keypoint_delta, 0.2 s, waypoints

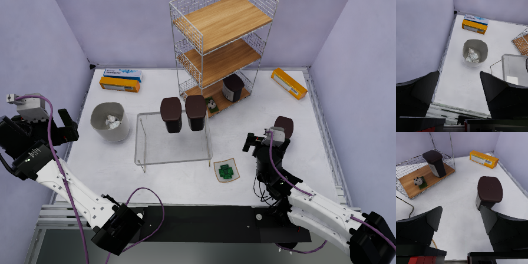R 232 798 421, 16 18 97, 98 4 -17, 91. L -444 626 379, -15 42 90, 99 0 16, 89. Camera 940, -1 87 49, 100 2 0

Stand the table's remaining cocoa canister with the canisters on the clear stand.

R544532496523543498526534470 L501499501503500501494500498
